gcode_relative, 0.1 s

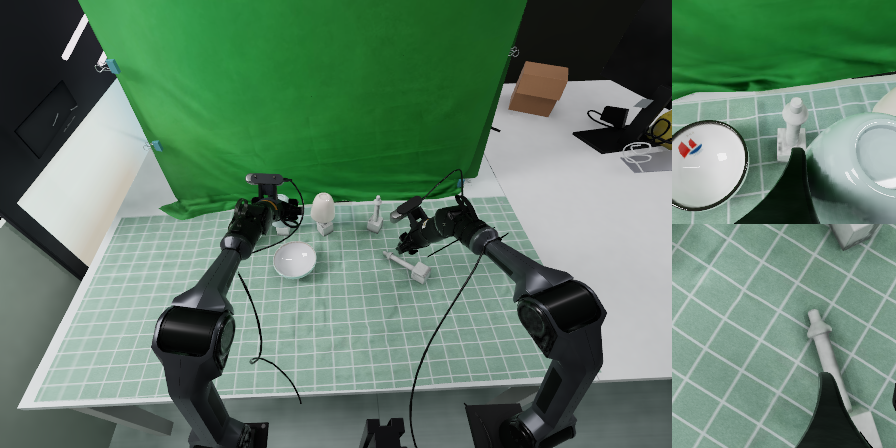R 439 -123 129, 38 24 -89, 57 -82 2, 35. L 517 218 206, 74 -9 -67, -11 -99 1, 65. Camera -84 70 855, 64 0 -77, -3 -100 -2

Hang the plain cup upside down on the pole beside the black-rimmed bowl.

T1 G91 G1 X1.7 Y-2.2 Z-1.8 A-1.3 B0.9 C2.5 S33.8
T2 G91 G1 X0.3 Y-0.3 Z0.5 A0.1 B0.0 C0.1 S59.8
